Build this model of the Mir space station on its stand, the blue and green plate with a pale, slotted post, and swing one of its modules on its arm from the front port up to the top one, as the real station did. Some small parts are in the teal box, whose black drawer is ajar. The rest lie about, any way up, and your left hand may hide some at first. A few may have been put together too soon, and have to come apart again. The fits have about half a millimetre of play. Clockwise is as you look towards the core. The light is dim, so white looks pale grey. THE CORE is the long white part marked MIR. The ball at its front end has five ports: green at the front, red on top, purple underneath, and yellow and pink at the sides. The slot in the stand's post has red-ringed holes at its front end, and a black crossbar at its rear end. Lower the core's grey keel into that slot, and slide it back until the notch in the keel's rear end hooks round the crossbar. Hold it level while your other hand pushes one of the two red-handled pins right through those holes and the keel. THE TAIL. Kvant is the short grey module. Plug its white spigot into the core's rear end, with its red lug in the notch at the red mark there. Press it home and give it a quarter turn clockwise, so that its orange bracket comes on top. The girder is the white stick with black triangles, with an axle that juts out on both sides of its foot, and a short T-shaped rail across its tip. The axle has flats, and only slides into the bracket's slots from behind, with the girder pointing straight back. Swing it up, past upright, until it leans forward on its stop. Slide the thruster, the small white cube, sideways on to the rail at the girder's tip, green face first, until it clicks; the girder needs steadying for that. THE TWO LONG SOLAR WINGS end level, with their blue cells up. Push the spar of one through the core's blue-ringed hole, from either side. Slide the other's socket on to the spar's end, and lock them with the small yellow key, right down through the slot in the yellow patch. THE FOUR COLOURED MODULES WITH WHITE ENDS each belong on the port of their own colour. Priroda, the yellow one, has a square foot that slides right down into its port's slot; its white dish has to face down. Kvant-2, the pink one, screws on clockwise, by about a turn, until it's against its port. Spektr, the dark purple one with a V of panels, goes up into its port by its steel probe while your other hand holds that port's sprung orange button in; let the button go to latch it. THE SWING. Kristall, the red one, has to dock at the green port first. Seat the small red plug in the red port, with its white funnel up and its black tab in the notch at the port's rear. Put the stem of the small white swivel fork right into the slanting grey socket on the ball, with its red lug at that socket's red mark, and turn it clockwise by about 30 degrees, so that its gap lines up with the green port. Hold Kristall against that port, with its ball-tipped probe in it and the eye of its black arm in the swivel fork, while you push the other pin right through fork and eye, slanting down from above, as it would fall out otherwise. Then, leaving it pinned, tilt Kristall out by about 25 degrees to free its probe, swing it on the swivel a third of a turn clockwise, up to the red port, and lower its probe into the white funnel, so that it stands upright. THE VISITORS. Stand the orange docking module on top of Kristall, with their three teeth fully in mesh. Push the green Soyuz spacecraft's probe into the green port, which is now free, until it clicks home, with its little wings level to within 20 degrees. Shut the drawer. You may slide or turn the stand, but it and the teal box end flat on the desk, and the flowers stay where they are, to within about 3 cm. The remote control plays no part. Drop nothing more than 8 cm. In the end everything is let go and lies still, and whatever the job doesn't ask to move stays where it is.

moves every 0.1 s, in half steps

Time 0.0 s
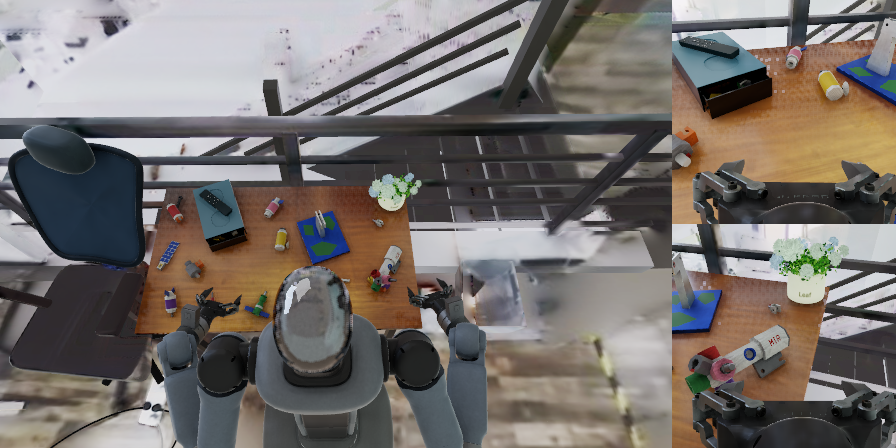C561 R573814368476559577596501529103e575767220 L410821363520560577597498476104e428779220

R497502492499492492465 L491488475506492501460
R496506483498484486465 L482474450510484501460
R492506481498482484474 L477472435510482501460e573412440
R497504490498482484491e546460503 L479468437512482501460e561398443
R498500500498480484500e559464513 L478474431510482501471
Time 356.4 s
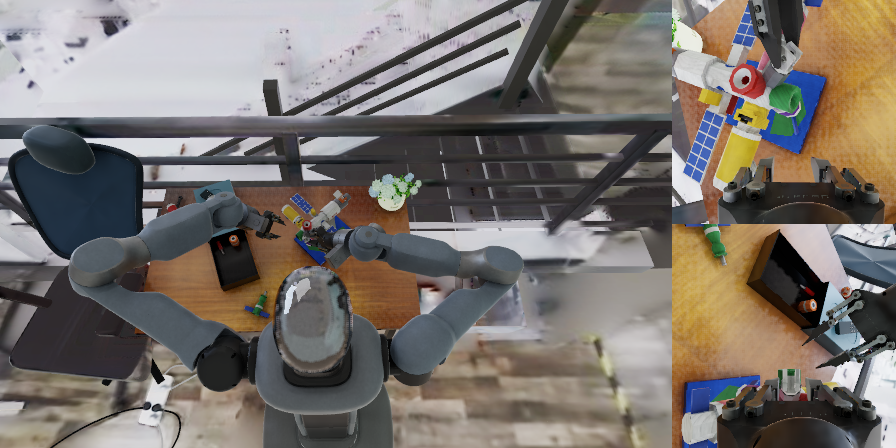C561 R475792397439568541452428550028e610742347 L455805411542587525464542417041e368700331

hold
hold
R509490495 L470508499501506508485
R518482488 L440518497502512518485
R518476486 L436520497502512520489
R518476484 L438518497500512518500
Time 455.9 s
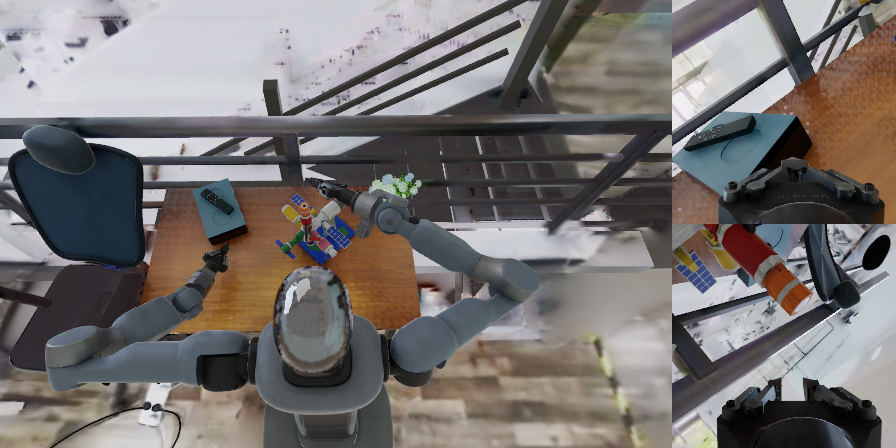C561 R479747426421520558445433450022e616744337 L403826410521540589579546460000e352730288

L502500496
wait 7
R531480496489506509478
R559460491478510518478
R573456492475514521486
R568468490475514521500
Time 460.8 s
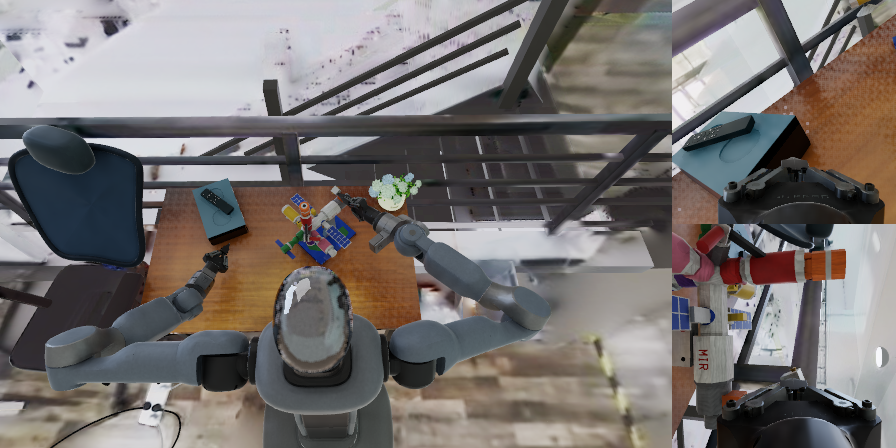C561 R502773429430521568485402515000e623751319 L403826409521541589579546460000e352729288

R493500507
R495500505
hold
hold
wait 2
R509498493 L500500500500500500540
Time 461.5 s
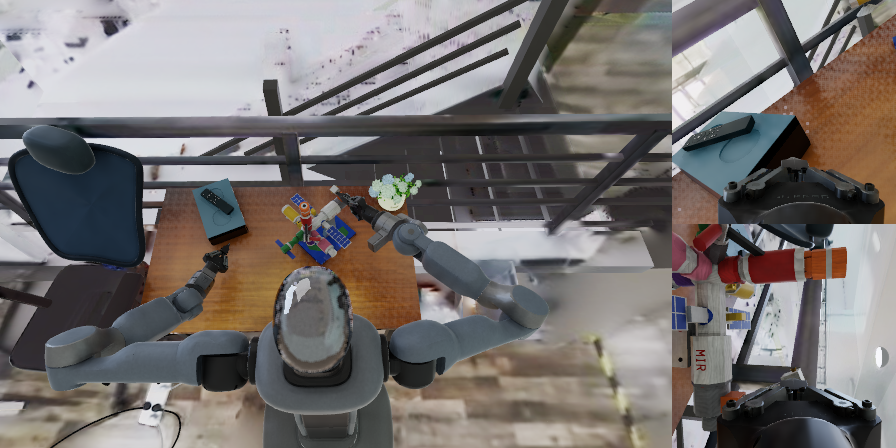C561 R501773430430521568485402514000e623752319 L403826409521541589579546460004e352729288

R516498486 L500500500500500500540
R516498480500498502540 L500500500500500500540
R515496478500498502540 L500500500500500500522
R523494473500500500540 L500500500500500500510
R526488467500500500523
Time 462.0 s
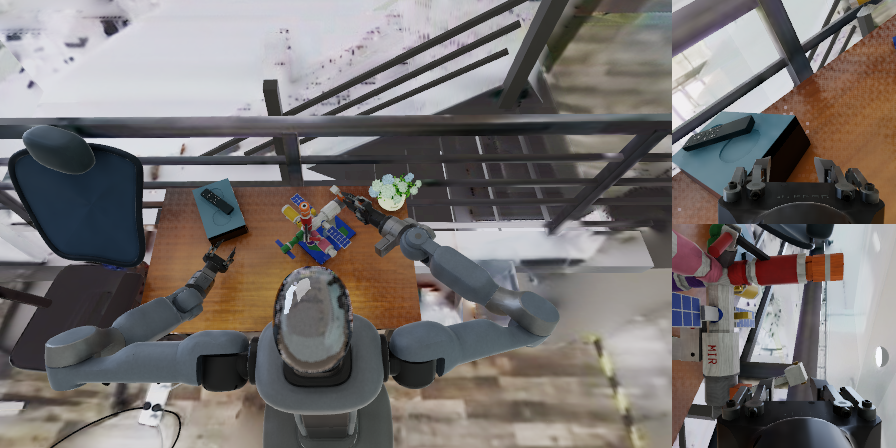C561 R507772425430521568485402515042e626747314 L403826409521541589579546460049e352729288

R522490468500500500511
R510492481
R508494483
R510494483
R512494483
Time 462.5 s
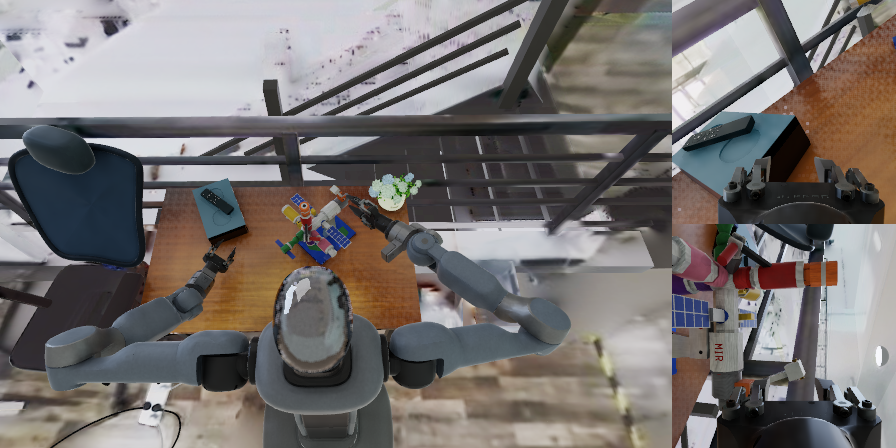C561 R511771420430521569485402515049e628742308 L403826409521541589579546460049e352729288

R508494487
R507494489
R505496489
R505496489
R505496489
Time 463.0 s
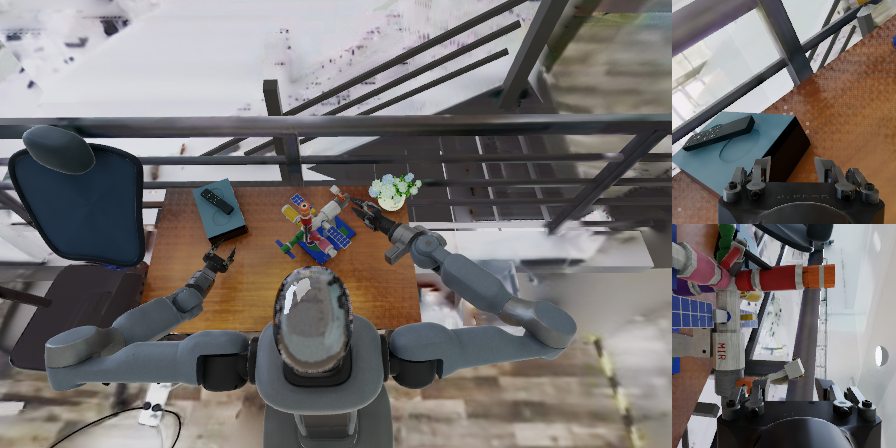C561 R513770418430521569485402515049e629739305 L403826409521541589579546460049e352729288

R503496490
R501496494
R498496496
hold
hold
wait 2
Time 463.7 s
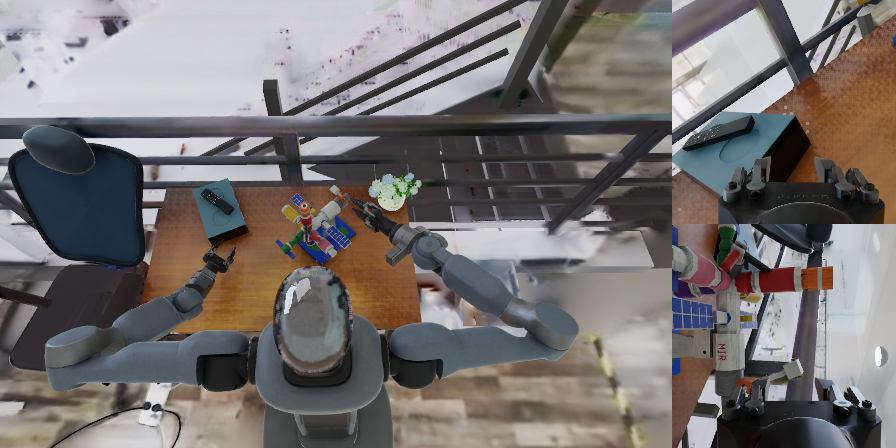C561 R513770417430521568485402514049e630738304 L403826409521541589579546460049e352729288

hold
hold
hold
hold
hold
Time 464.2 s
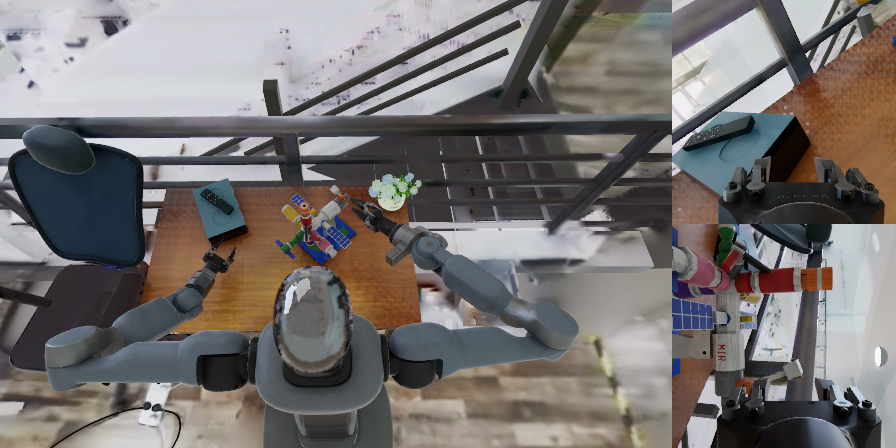C561 R513770417430521568485402514049e630738304 L403826409521541589579546460049e352729288

hold
hold
hold
hold
hold
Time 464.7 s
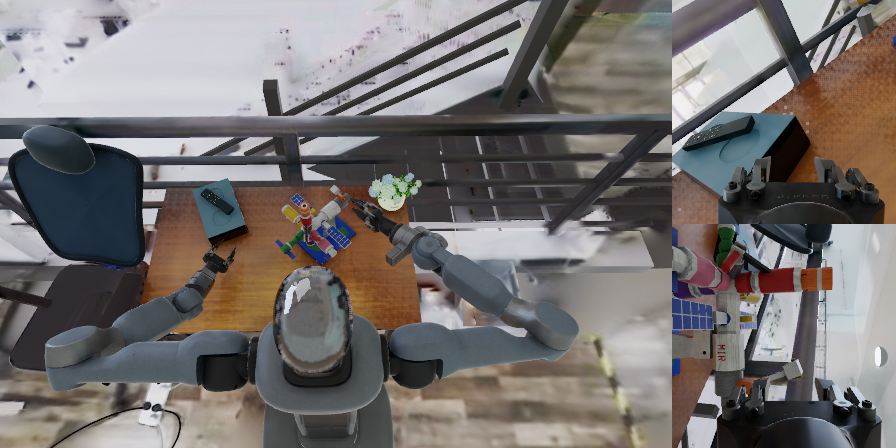C561 R513770417430521568485402514049e630738304 L403826409521541589579546460049e352729288

done
